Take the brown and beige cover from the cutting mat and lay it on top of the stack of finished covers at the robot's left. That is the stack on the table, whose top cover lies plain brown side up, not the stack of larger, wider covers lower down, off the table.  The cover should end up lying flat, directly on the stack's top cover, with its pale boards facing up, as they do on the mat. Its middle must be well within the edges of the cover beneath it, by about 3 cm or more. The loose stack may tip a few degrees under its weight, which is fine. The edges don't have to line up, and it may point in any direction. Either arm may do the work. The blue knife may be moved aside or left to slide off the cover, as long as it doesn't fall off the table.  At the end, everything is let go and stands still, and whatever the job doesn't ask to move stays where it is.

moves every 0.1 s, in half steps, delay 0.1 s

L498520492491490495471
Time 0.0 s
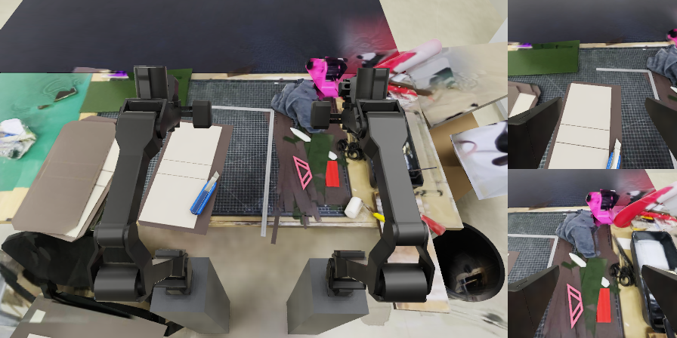C558 R555643383503566575600501495086 L452640385504563578600502494085

L496540484484478491471
L495570472475464483483
L492586465468456479500
L493592461465452477500
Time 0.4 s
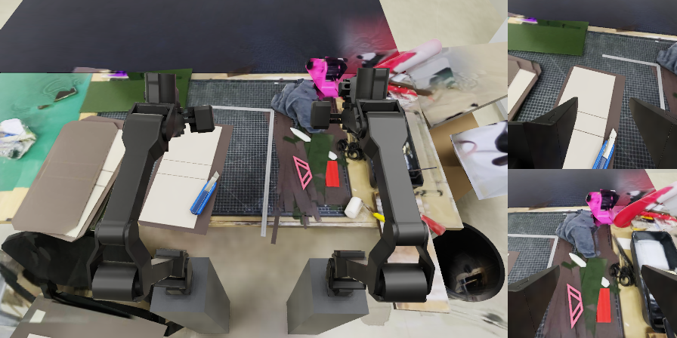C558 R555643383503566575600501495085 L451649381496572569599494511056

L493592461465452477500
L494592459464452479500
L494592459464452479500
L493590461465452477500
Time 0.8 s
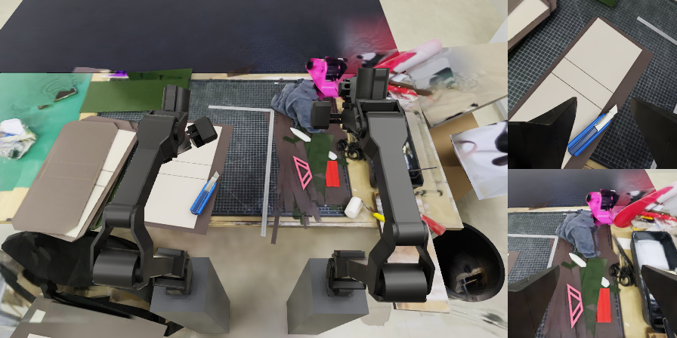C558 R555643383503566575600501495085 L450670372488590543586488550055

L494590462465452477500
L495592460465452477500
L495590460465452477500
L496580463468456479500
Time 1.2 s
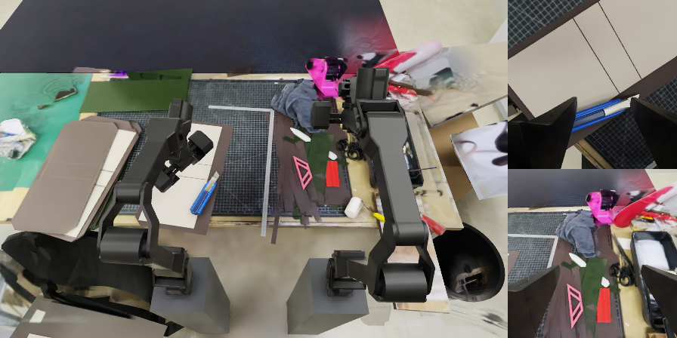C558 R555643383503566575600501495085 L448688364492598516562493578055

L497572468472460481500
L499552478480472486500
L499534486486482492500
L500514493493492496500
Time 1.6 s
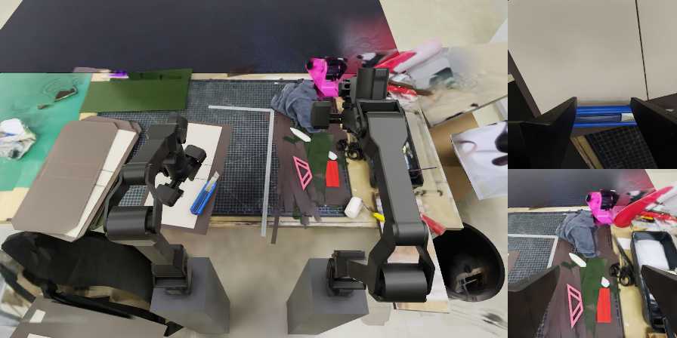C558 R555643383503566575600501495085 L447699359500600499544501590055

L501504498
hold
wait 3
L505522503
L508546507
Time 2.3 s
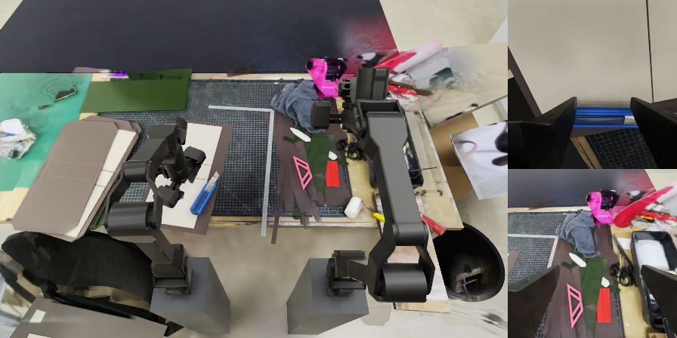C558 R555643383503566575600501495085 L447700359500600498543502590055

L510546503
L509532501
L526516499502480501500
L546508497500460500500
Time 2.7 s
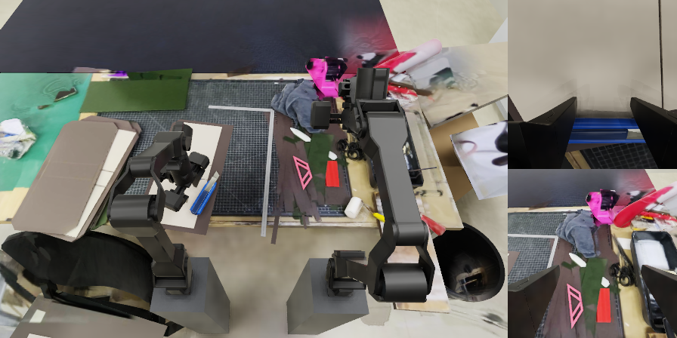C558 R555643383503566575600501495085 L450707360500600498541502591055

L563502499500458500500
L567500500500468500500
L570500499500476500500
L570500499500476500500
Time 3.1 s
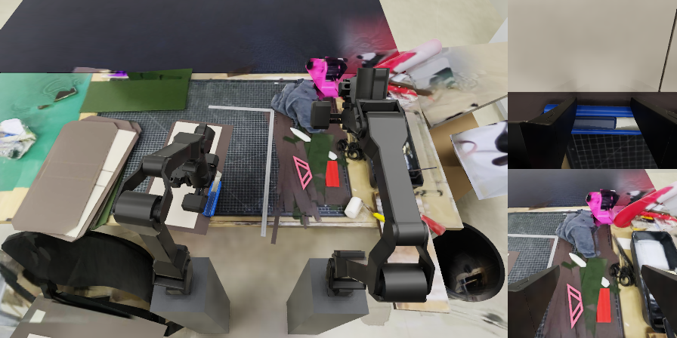C558 R555643383503566575600501495085 L462708359500600498518502598055

L554500499500484500500
L537498500500490500500
L491492492500496500505
L453488485500498500505
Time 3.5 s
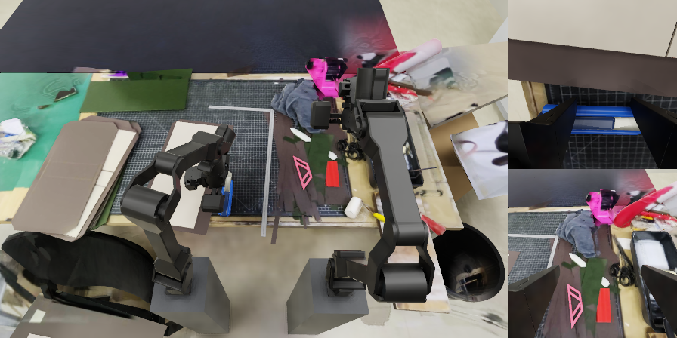C558 R555643383503566575600501495086 L470708359499600498507502600055

L419486476500500500508
L407486474500506500505
L397490470500508500507
L393492468500510500500
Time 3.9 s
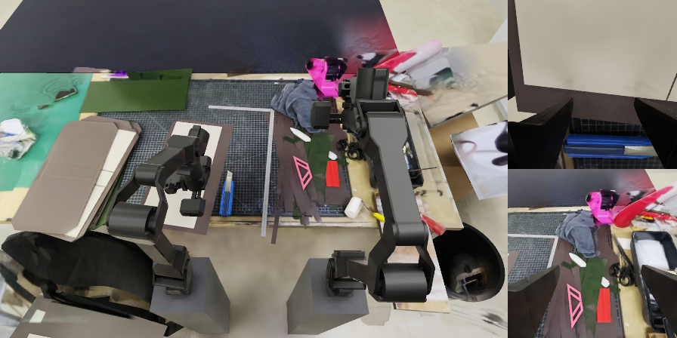C558 R555643383503566575600501495086 L455705354500600498509502600063

L388498465500512500500
L384504465502512501500
L395510467502510501500
L406512471500508500500
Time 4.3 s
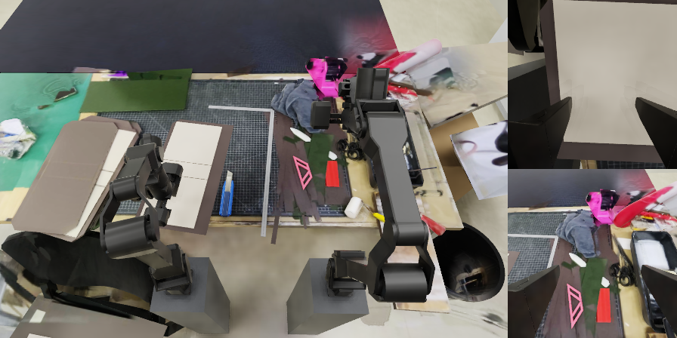C558 R555643383503566575600501495086 L433705348501600499516501599065

L433514480
L452516486
L478510494
L493504496
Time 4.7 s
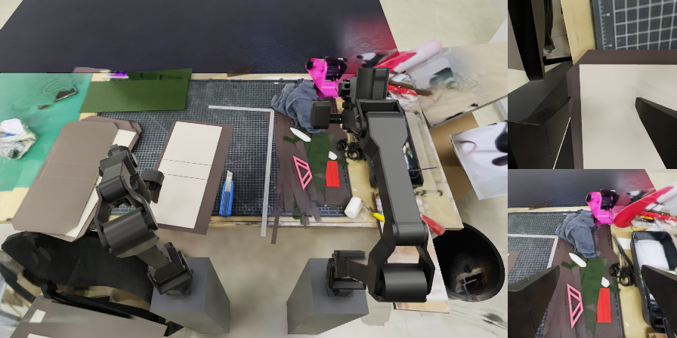C558 R555643383503566575600501495086 L421708345501600499518501598065

hold
hold
hold
L500506500
L499512502
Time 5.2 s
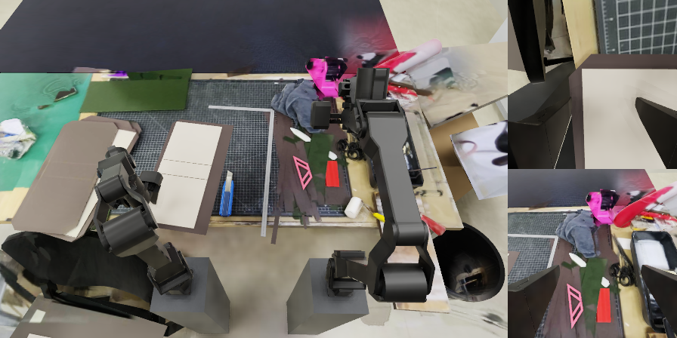C558 R555643383503566575600501495086 L420708344501600499519501598065

L496514491
L494510483
L493508480
L494508478
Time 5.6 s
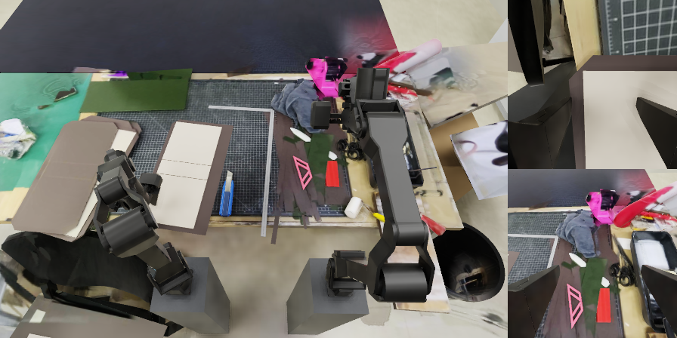C558 R555643383503566575600501495086 L420710343502600501519499598066

L494506478
L494506478
L497506482
L497506482
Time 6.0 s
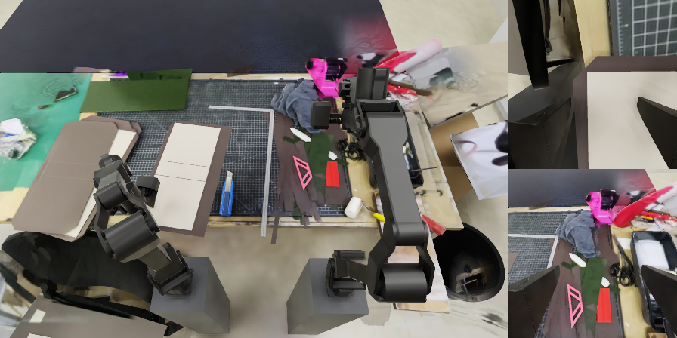C558 R555643383503566575600501495086 L418710341501600502519497598067

L497506482
L498506480
L498508483
L498508483
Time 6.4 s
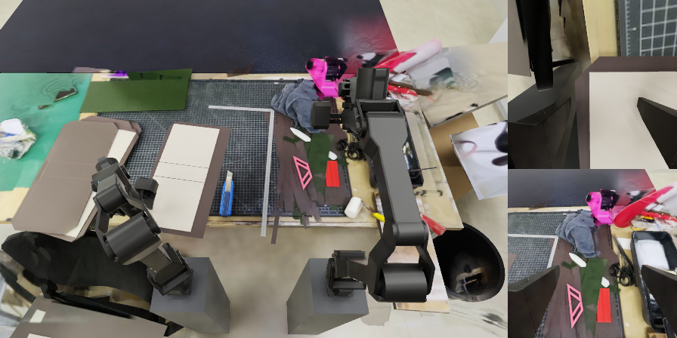C558 R555643383503566575600501495086 L417710340501600503519497598067

L499506481
L498506480
L498506480
L493504473493498500500
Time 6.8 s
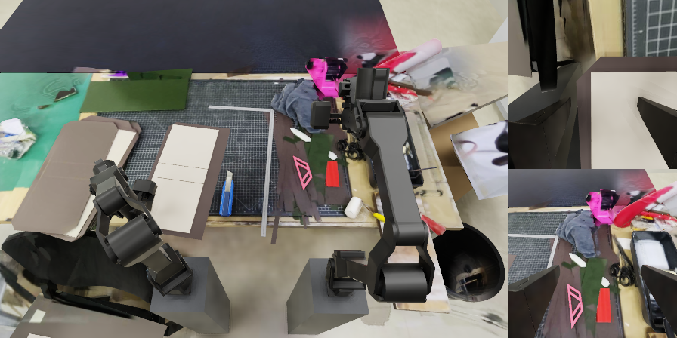C558 R555643383503566575600501495086 L417710339501600503519496598067

L497506477
L499506481
L493506468493498500500
L499506478
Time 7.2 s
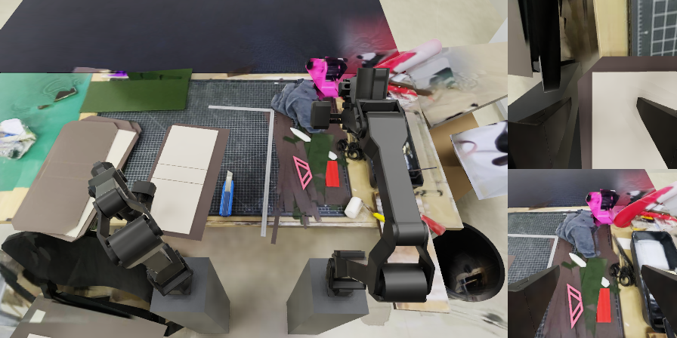C558 R555643383503566575600501495086 L416710336501600503520496598068

L501506487
L502506489
L503506490
L502506492
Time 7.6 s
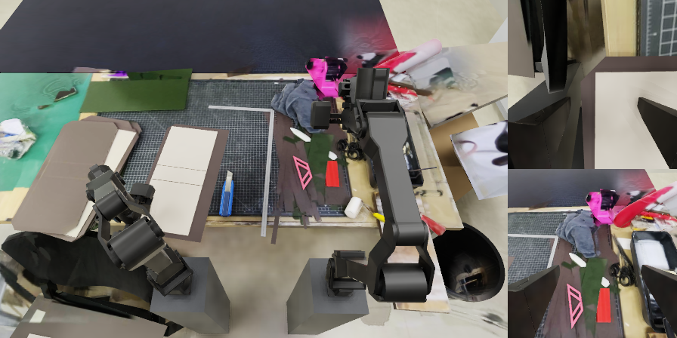C558 R555643383503566575600501495086 L416710336501600504519496598068

L500500500500500500500
hold
L499500497
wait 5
L499484497507498504500
L498466496515496506500
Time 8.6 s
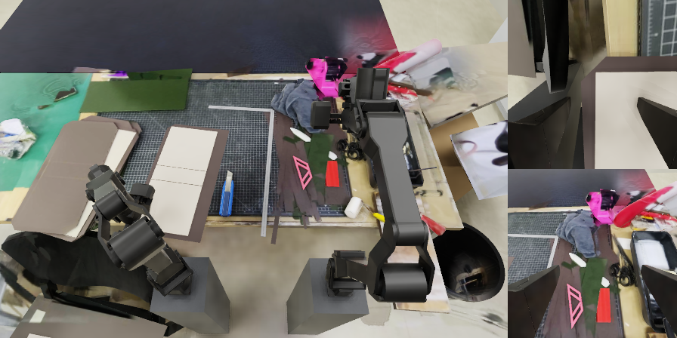C558 R555643383503566575600501495086 L415710335501600503519497598067

L498476496532494512500
L498496499546492517500
L500510504554488522500
L500510507558488524500
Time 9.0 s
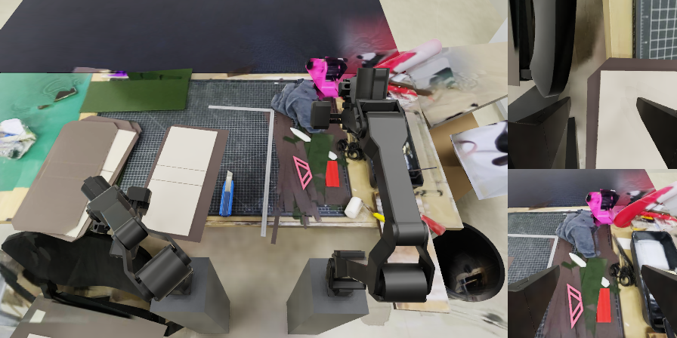C558 R555643383503566575600501495086 L415707334491596525515476596067

L501510510554490522494
L502508513551490520494
L502504513538494515500
L499502509526496511500
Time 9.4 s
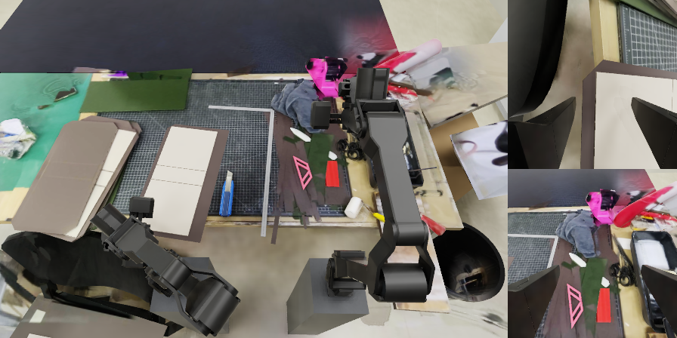C558 R555643383503566575600501495086 L415709336473577558513444582060

L499498506513498505500
hold
hold
hold
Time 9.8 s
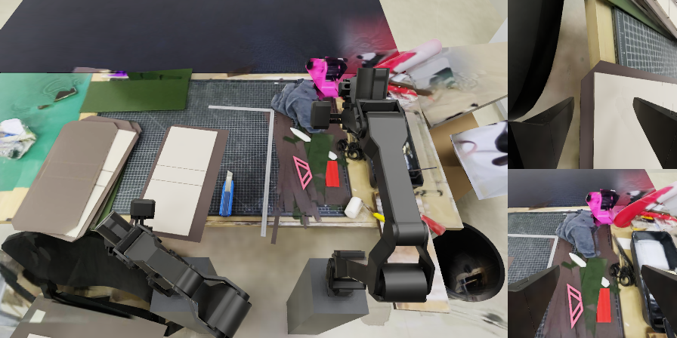C558 R555643383503566575600501495086 L415709336471574561514440579060

hold
L498504508
L495510513
L493510512
L496512507500500500494
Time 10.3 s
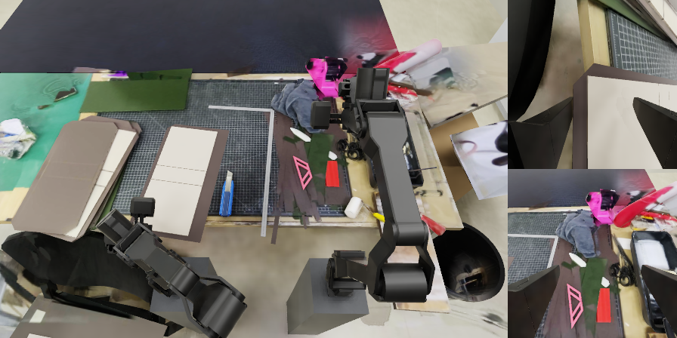C558 R555643383503566575600501495086 L415710338471572562515439578060

L496510507500500500494
L498506503500500500476
L499502502500500500485
L500502500498500499489
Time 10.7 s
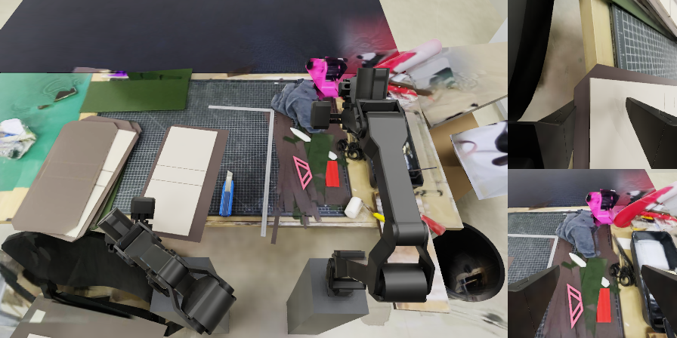C558 R555643383503566575600501495086 L414711339471573562514439578035

hold
hold
hold
hold
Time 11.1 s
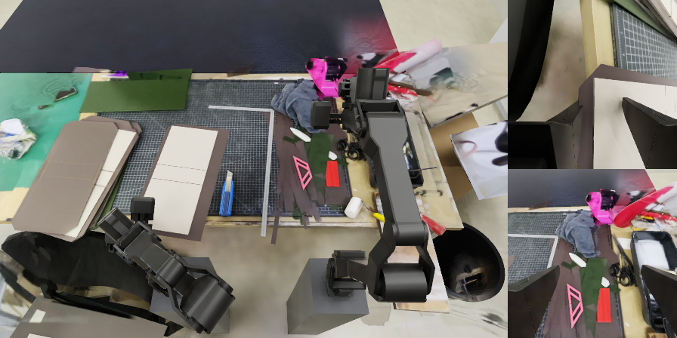C558 R555643383503566575600501495086 L414712339471573562514439578035

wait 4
L501486498501498503500
L497472498503496506500
L496442500507492508492
L495422501510490510492
L497400505516490509469
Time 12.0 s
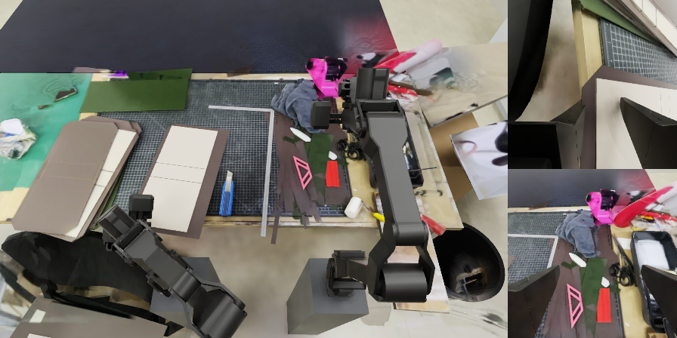C558 R555643383503566575600501495086 L414702339465570563513437577028

L497390510520488509473
L499384518525488510479
L500386523526488508484
L503388532529488505487
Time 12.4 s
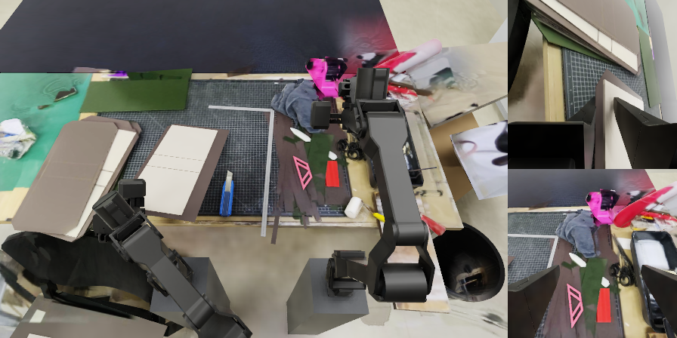C558 R555643383503566575600501495086 L413683342458559569512428569013

L503388539533488503490
L502390536531490502492
L504388533527492502500
L503406518513496501500
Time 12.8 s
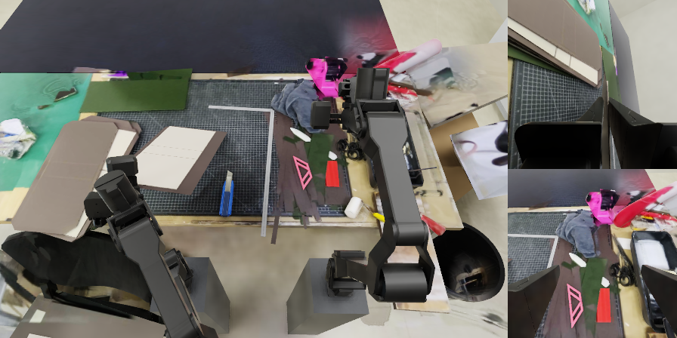C558 R555643383503566575600501495086 L414660349450542576510416553002

L500426507505498499500
L499458502
L502484501
hold
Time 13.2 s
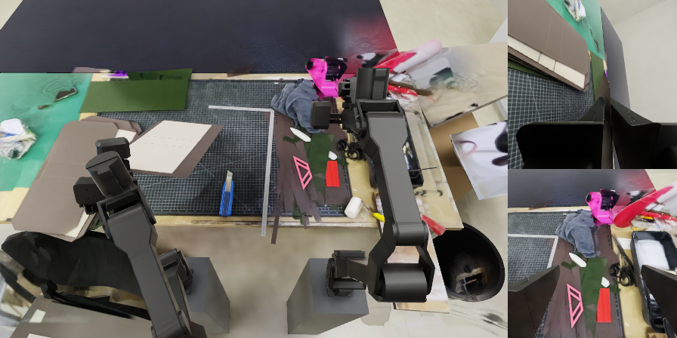C558 R555643383503566575600501495086 L413650350449541576509415552002

L500496500
L502494501
L502496501
hold
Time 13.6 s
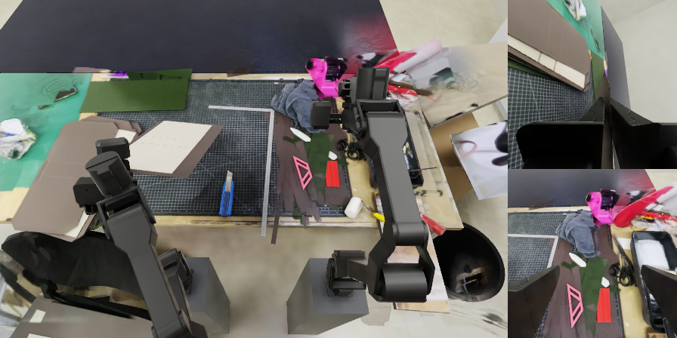C558 R555643383503566575600501495086 L414650351449541576509415552002

hold
hold
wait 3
L472486496500496500499
L443476490500492500499
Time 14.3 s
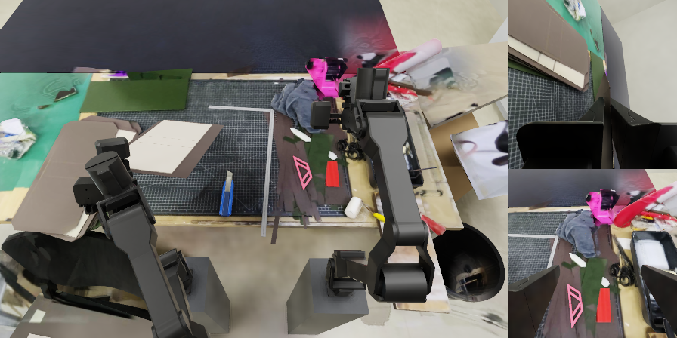C558 R555643383503566575600501495086 L412649350449541575508415552002

L405482484500488500499
L382496480500484500499
L371502479500482500499
L373500480500484500499
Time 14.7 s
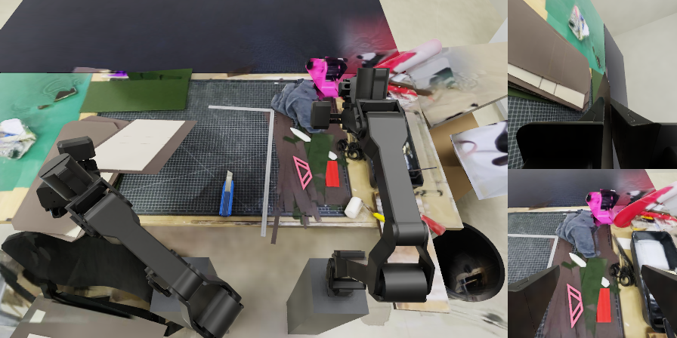C558 R555643383503566575600501495086 L390647346441541570502414552002

L373498480500484500499
L371500479500484500499
L371502479500482500499
L372502477500482500499
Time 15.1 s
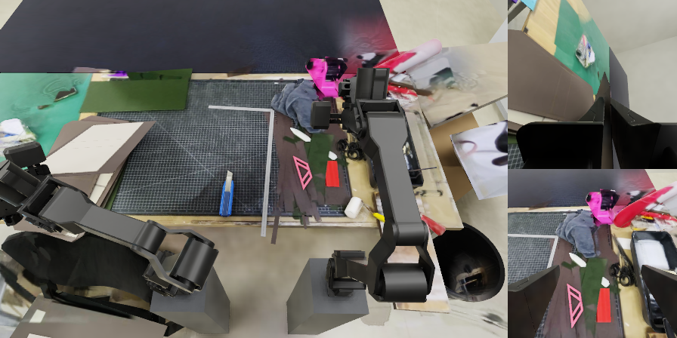C558 R555643383503566575600501495086 L367647343434541563496414552002

L386508481500486500499
L397514482500486500499
L426526487501490498499
L449532492501494498499
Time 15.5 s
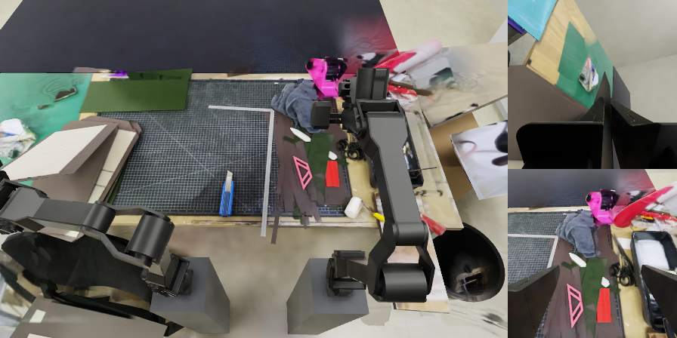C558 R555643383503566575600501495086 L346649339428541556491414551002

L477540496
L494546499
L502554489497498501514
L503558479495496501508
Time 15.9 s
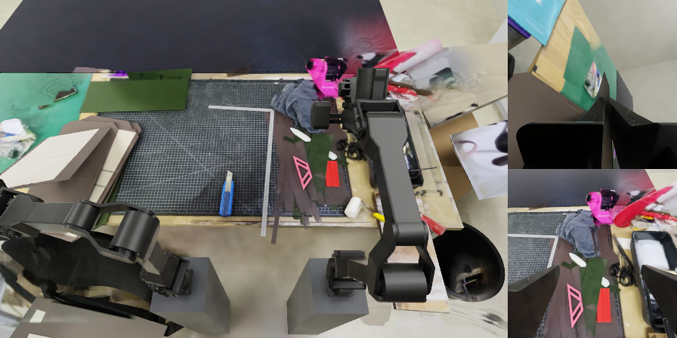C558 R555643383503566575600501495086 L341657338427541555490414551002

L504574465493492500511
L506586462490492501500
L506604462489492503515
L505614464486492504506
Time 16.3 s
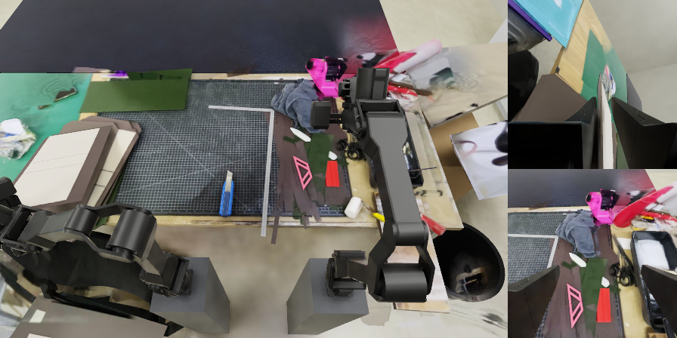C558 R555643383503566575600501495086 L343672332424542550489417554016

L504616472488494500515
L504614481488498497511
L503600490489500498515
L502586497491500499507
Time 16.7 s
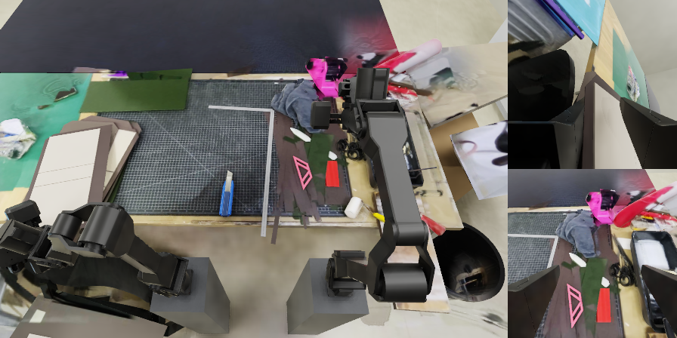C558 R555643383503566575600501495086 L344696327423546544488422561034

L500562500494500499510
L500548500
L500534504497500498513
L501526505498498499511
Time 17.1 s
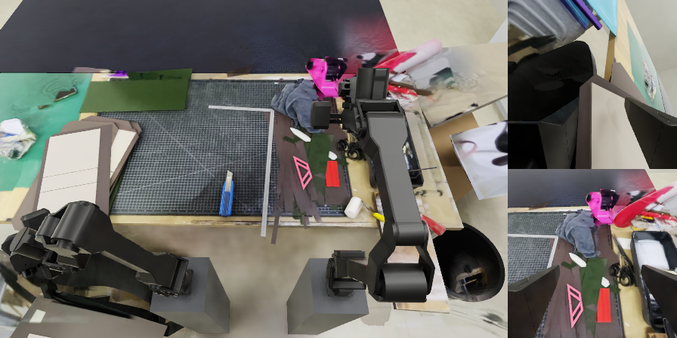C558 R555643383503566575600501495086 L344705327423547542488424563045

L501514505498500499507
L500506500
hold
L501504498
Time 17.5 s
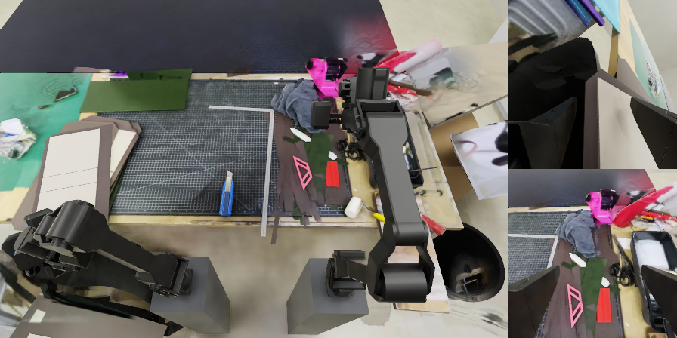C558 R555643383503566575600501495086 L344707328423548542488424564055

L503504499
L503504499
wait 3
L511498488
L522496478
L534488469
L540478467
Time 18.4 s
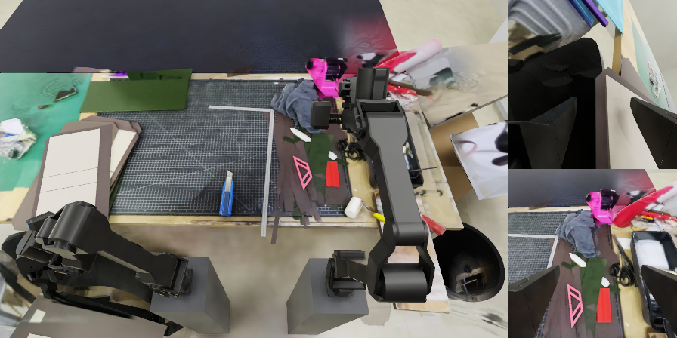C558 R555643383503566575600501495086 L347707325423548541488425564055

L537456473
L533440480
L520432489
L513436494
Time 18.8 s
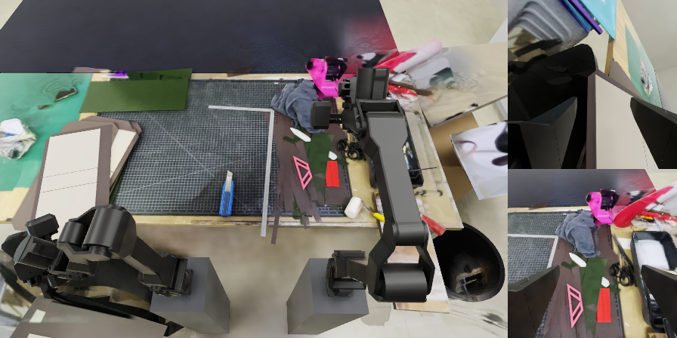C558 R555643383503566575600501495086 L353697320423548541488424564055

L505460499
L502486501
hold
hold
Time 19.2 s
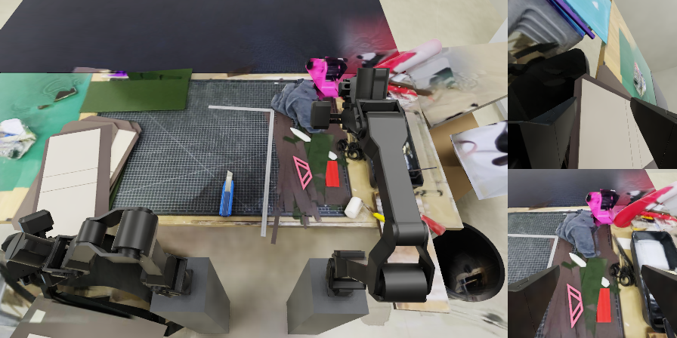C558 R555643383503566575600501495086 L354691319423548542488424564055

hold
hold
hold
hold
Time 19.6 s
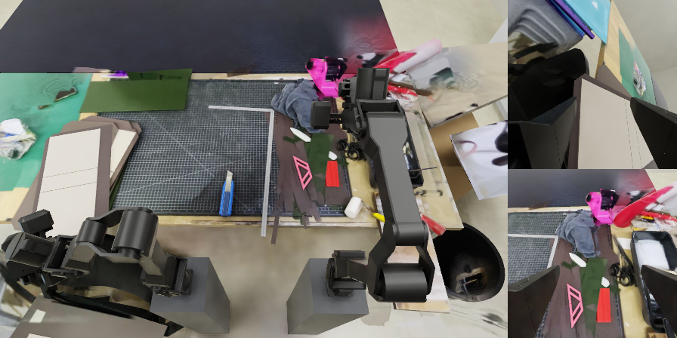C558 R555643383503566575600501495086 L354691319423548542488424564055

hold
hold
hold
hold
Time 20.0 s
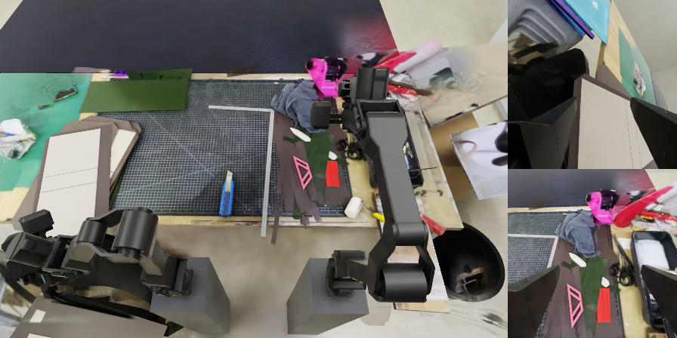C558 R555643383503566575600501495086 L354691319423548542488424564055

hold
hold
hold
hold
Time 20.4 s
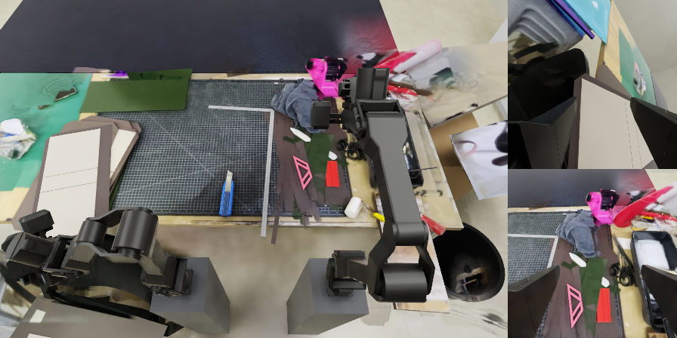C558 R555643383503566575600501495086 L354691319423548542488424564055

done
